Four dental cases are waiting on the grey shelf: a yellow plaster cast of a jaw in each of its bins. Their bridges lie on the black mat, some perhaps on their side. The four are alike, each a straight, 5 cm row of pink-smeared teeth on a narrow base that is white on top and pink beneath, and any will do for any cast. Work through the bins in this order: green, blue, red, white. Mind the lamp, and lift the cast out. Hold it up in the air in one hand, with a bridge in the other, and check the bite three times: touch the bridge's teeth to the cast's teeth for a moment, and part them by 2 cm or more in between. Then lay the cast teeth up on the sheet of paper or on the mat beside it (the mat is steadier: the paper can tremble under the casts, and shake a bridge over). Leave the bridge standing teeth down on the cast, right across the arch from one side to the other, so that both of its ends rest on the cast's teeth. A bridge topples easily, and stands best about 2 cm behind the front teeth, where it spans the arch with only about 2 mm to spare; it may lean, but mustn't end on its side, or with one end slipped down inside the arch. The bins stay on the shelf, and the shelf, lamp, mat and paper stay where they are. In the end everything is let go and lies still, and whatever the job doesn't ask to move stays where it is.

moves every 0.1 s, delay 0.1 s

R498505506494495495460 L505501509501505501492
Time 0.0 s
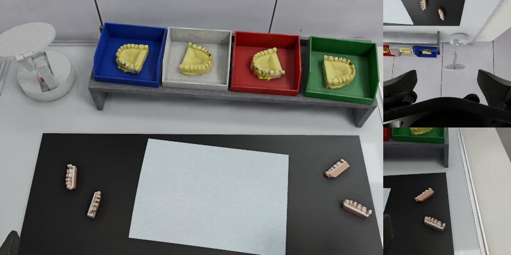C561 R583627281512553584599497488100 L429629283506548587400501506100

R497510512488490489460 L510501517502511502492
R495517519480482482460 L516501528504517505500
R494519524477477478476 L521500535506519507500
R493521528476472475489 L525500539509520511500
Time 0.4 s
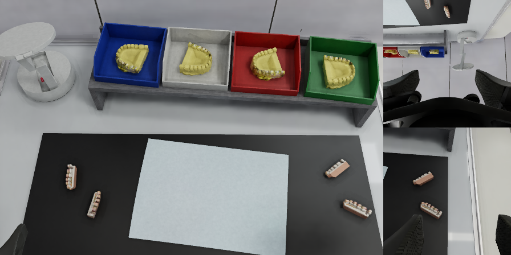C561 R581633285508568573598483506045 L433630289517547587402497521093

R494520530477469474500 L528500540511521514500
R494520532478465473500 L533500538515523518500
R494521534479462474500 L537499537518524520500
R492523536480460476500 L542499533521524522500
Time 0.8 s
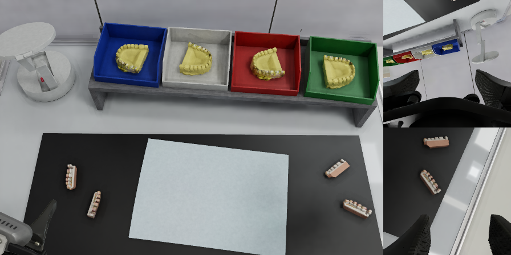C561 R579641294506585552580465548043 L443632301532540586414475544093

R491525537480459477500 L544498529523525525500
R491527537482457478500 L549498523524527525500
R492527538483456479500 L552498519525528524500
R492528538484454480500 L552498514523529520500
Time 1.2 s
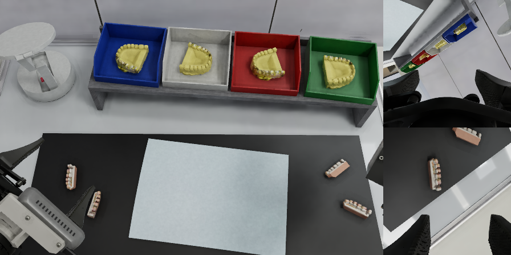C561 R576651304507594532541468585043 L458633310547530583440442555093

R495518528491469487500 L538498507515522511500
R495520528491468488500 L542500502513524509500
R494523531490465488500 L546502500512527508500
R492528536488458486500 L551501501514531507500
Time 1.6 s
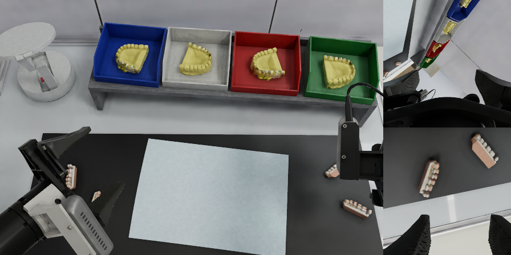C561 R574660312510597520501480598043 L471634311564526572466425557093

R492529536489457486500 L550497499512532503500
R492529535490459487500 L548496497511532500500
R493526531492463489500 L540497495508529498500
R494523527493468491500 L533496494507526496500
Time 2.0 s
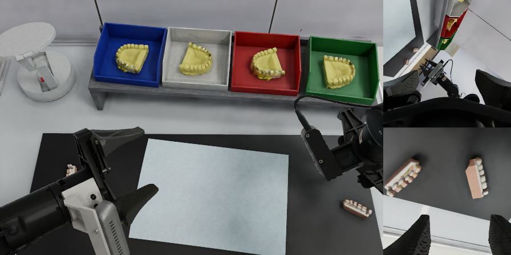C561 R571670322515598512457495590043 L486635311585522548489418556093

R497513518496479494500 L520496496504516496500
R499506511499488497500 L510496498502508497500
R500501506500495498500 L503497500500503498500
R500500505501497499500 L501498502
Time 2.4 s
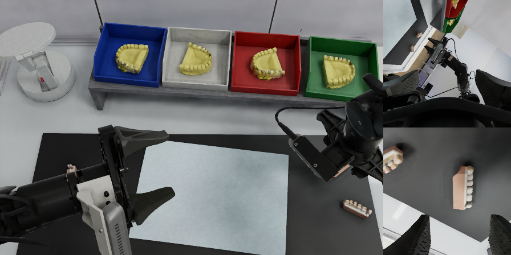C561 R571673326517598512443500582043 L491635309591518537495416554093

R500500504 L501498502
R501500504 L501498502
R501500503 L501497503
R501500503 L501497503
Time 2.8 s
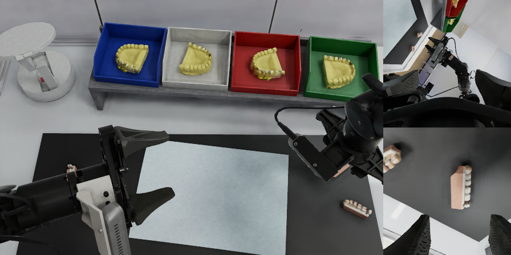C561 R571673326517598512442500582043 L491635309591519536496416554093

R501500503 L501497503
R501500503 L501498502
R501500503 L501498502
R501500503 L501498502
R500500502 L501498503
L501498503
L501498502
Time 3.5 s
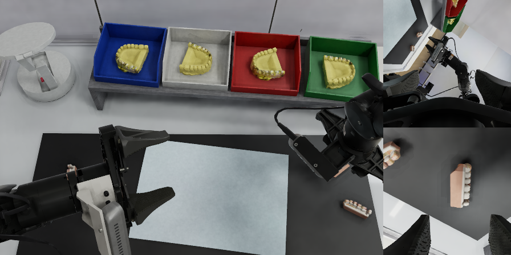C561 R571673326517598512441500581043 L491635309592518536496416554093

L500498502
L500498502
R501515502 L500498502
R502530503 L500498502
R502538502 L501498502
R503538499 L501498502
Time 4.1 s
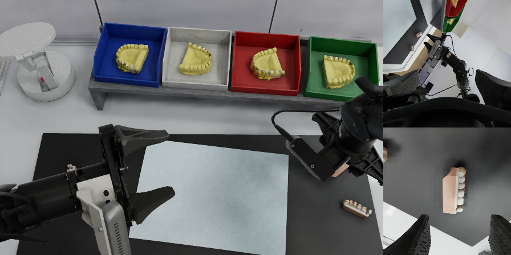C561 R570680328517598514439499579043 L491635309592518536495416554093

R504530498 L501498502
R505523497 L500498502
R505515496 L500498502
R505510496
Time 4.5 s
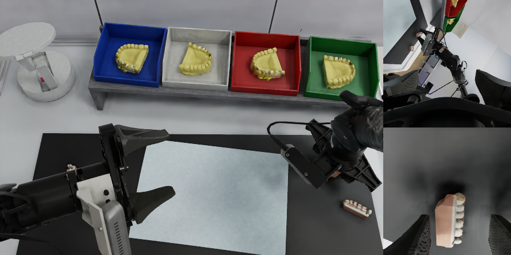C561 R570687329517598514439499579043 L491635309592518536495416555093

R504507495499502500488
R504505494499502500488
R504503494498502500493
R504503494
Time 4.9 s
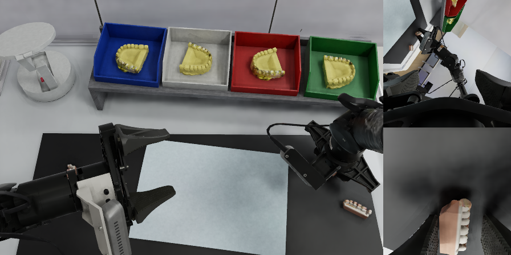C561 R570688329516598515439498579032 L491634309592518536495417555093

R505503494
R504503494498503500500
R504503494498503500478
R505503494498503500478
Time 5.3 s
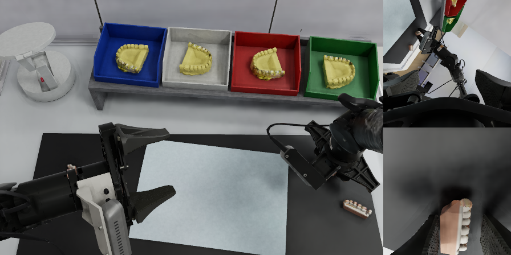C561 R570688329516598515439498579022 L491634309592518536495417555093

R505503494498502500488
R504503494498502500488
R505503494498503500488
R504497494498503500490
R504491493498502500490
R504480494
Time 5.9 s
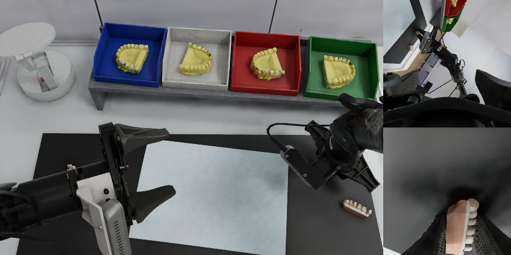C561 R570688329516598515439499579022 L491634309592518536495417555093

R504470495
R491466493500509507490
R477465491500516514490
R461466488499523523490
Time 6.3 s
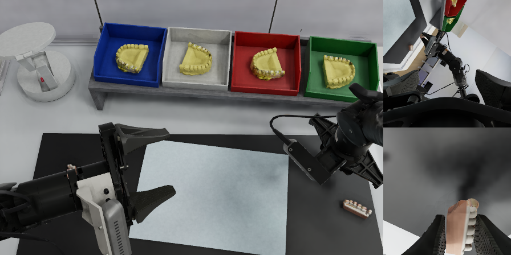C561 R568679328512598514444495583022 L491634309592518536495417555093

R450466486498526528490
R440465485496528533490
R435464484494529536490
R431462483490530538490
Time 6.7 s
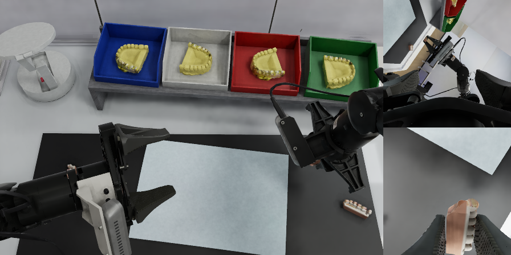C561 R551668325484598513474483595022 L491634309592518536495417555093

R429460482488529539490
R429459481484528540490
R430457481482527540490
R433458479478525539490
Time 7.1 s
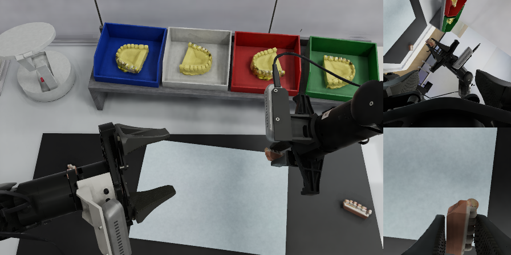C561 R529656322449585512510492599022 L491634309592518536495417555093

R436458478475523539490
R441459479473521537490
R445459481473519536490
R454463483475515531490
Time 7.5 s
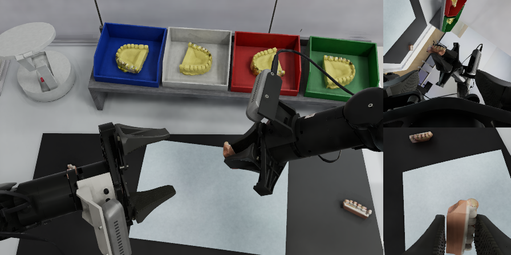C561 R509644317422562510532525591022 L491634309592518536495417555093

R461466485476512528490
R476477490484507518490 L508501503
R488488493490504510490 L517502506
R496495495495501505490 L522502509
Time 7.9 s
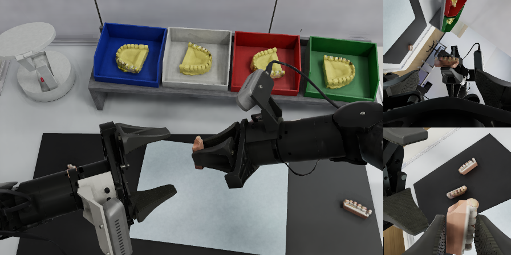C561 R500636315412546510533547582022 L493634310592517535494417555093

R498498495496500503490 L524503511501499500500
R499498495497500503490 L519504509
R499498495497500503490 L516504507
R499498495497499502490 L509503504
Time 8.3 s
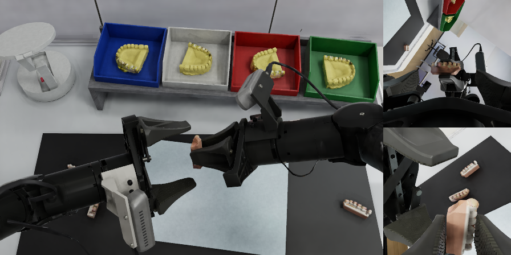C561 R500637315411545510534548581022 L500635313592516536493417555093

R499498495497499502490 L505502502
R499498495497499502490 L502502501
R499498495498499502490 L501502500
R499498495498499502490 L501502500
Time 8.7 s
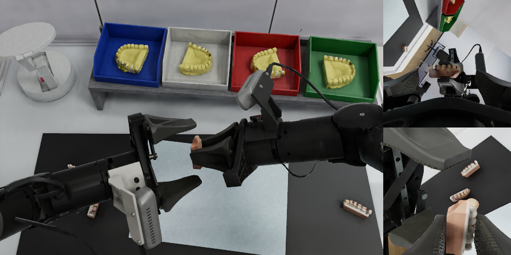C561 R500636315411545510533549581022 L501635314592516536493417555093

R499498495498499502490 L501502499
R499498495498499502490 L501502499
R499498495498499502490 L501502499
R499498495498499502490 L501502499
R499498496 L501502499
R499499497
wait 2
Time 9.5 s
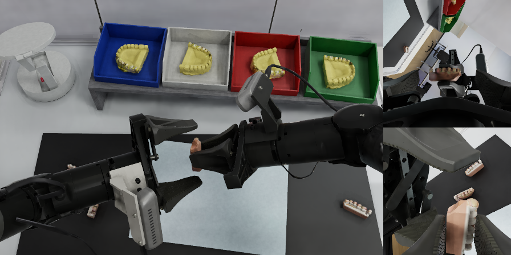C561 R499636314411544508532550580022 L501635314592517536494417555093

hold
hold
L502500499499500499468
R500500500 L504501499497500499468
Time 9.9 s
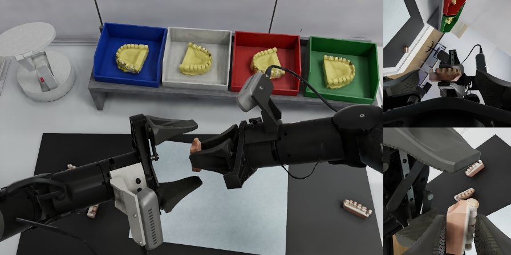C561 R499636314411544508532550580022 L502635314592517536494417555080

L503501499498500500481
L502502500
hold
hold
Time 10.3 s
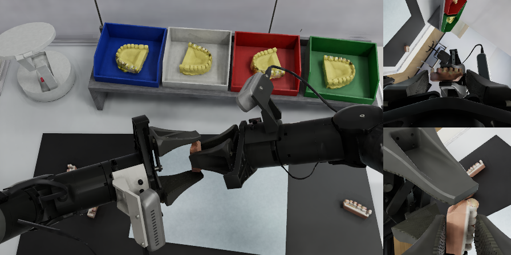C561 R499636313410544508532551580022 L502636313592518536494417556061

L500500501499500499479
L500500501499500499479
L500500501499500499489
L500500501499500499490
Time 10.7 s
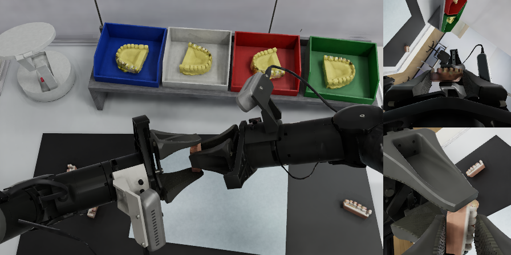C561 R499636313410544508532551580022 L502636313592518536494417556051

L500500501499500499490
R500500500500500499523
R500500500501500500523
R500500500501500500516
L500498500
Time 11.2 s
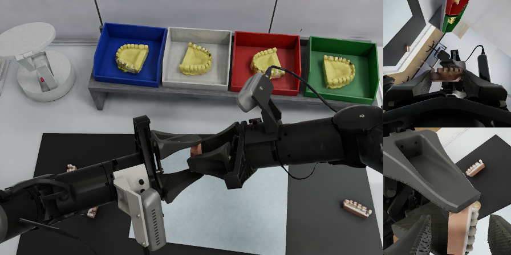C561 R499636313410544508532550580043 L502636313592518536494418557051

L500498500
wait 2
R506497500
R512494500
R521489499
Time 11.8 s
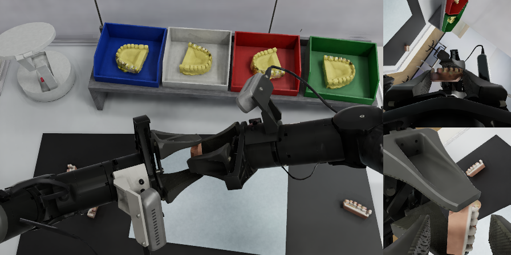C561 R500636313410544508532550580043 L503636313592517536494418557051

R529486498
R536494510501508495532 L502502507502495505490
R540502523502516490532 L503505515503490510490
R546512539503525486518 L504510523502484517490
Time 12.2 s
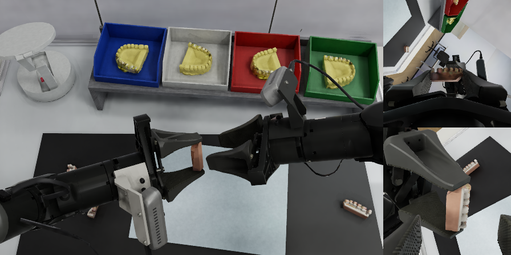C561 R510633315412546514538549579073 L503637315590520540494417556051

R552519552504532484500 L503511527500481520490
R558523559504538483500 L501512527493479522490
R563523562505541483500 L499513525487479521490
R567522561505542483500 L498514518478481519490
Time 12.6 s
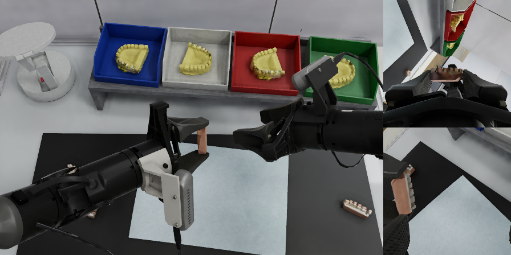C561 R526640332432559544571537560075 L505640325572540557500418558051

R570520560505543483500 L498516513472483517490
R572519557505542484500 L498518507465487513490
R572519554506542484500 L499519500460492509490
R570514550507540484500 L503516492457499504490
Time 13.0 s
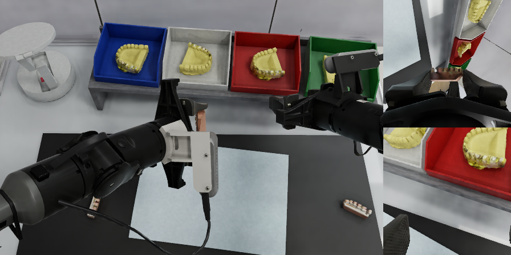C561 R547648349470566569595520523075 L505643330554567551497441581051

R567508546509538485500 L502514490458503500490
R559503538509533487500 L502510488464507497490
R552499532509529488500 L502508486468509495490
R533495522507518492500 L502505488479507497490
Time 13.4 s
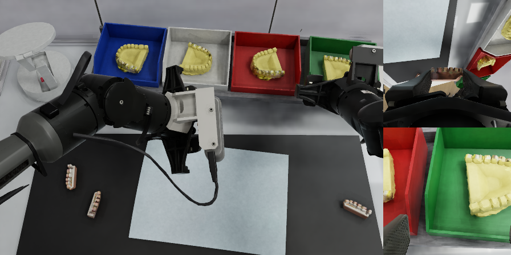C561 R566654360508564577599504487075 L505646330556580519497478598051

R518493513505510495500 L501503490489505499490
R507492508504504498500 L501502491495504500490
R504492506504503499500 L500501493498503500490
R503492506503502499500 L499501494498503501490
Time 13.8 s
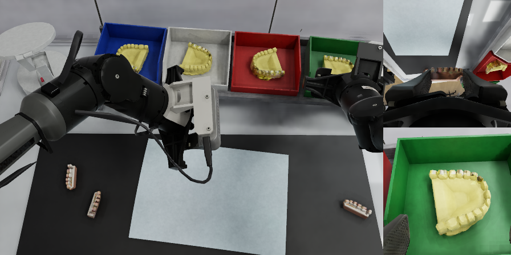C561 R570654362515562577598501480075 L505647329558581511499487599051

R503492506503502499500 L499502494498503501490
R503492506503501498500 L499502494498502501490
R503492506503501499500 L499502495
R503492506503501499500 L499502495
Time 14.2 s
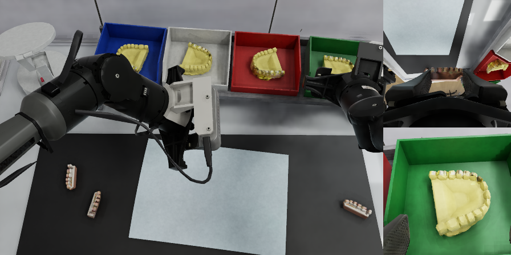C561 R570654362515562577598502479075 L505646329558581511499487599051

R503492506503501499500 L499502495
R503492506503501499500 L499502495
R503492506503501499500 L499502495
R503494505503501498500 L499502495
R503496503 L499502495
R503498501 L498502496
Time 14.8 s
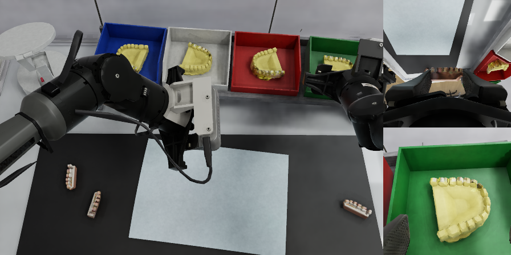C561 R570652363516560578598501479075 L505647328558581510500488599051

R502499501 L499501497
L499501498
hold
hold
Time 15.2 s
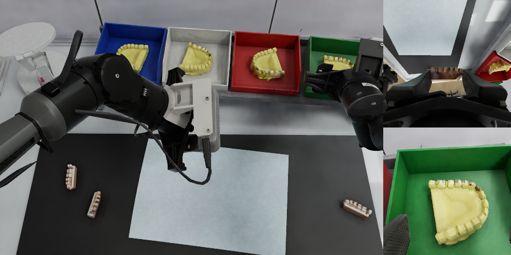C561 R570652364516560578598501479075 L505647328558581509500488599051

R504509511
R507518521
R507523526501499499500
R508522525
R505517520
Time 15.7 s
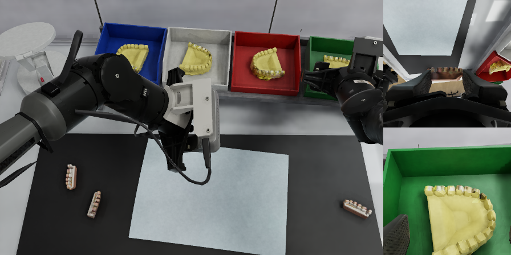C561 R572659370516560579598500480075 L505647328558581509501488599051

R505511515
R504506510
R504503506
R503501503500500500495
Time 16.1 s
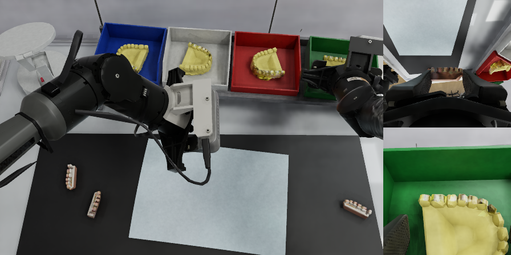C561 R572663374516560579598500481075 L505647328558581509501488599051

R503500502500500500495
R502499501
hold
hold
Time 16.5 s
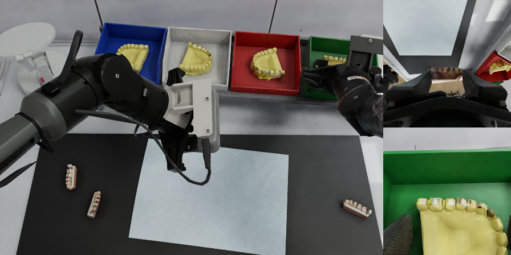C561 R573663375516559579598500481070 L505647327558581509501488599051

hold
R501500500500500500476
R501500500500500500476
R501501500500500500487
R501500500500500500487
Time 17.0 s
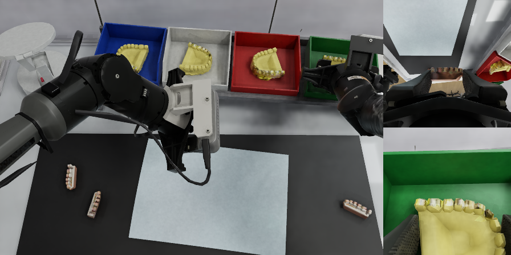C561 R573663375516559579598500481060 L505647327558581509501489599051

R501500500500500500487
R500495499
R500490499
R500481499
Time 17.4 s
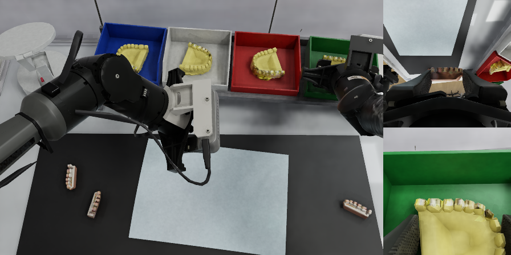C561 R573663375516560579598499481060 L505647327558581509501489599051

R499472499
R488467494503496500490
R477467488505492500490
R461472480506487499490
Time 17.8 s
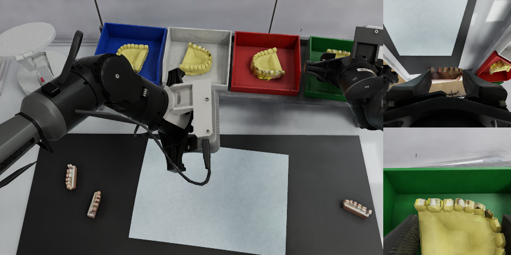C561 R571654374515558580599499483060 L505647327558581509501489599051

R451478472507482498490
R444485466507478496490
R442488464508475495490
R440495461508471494490
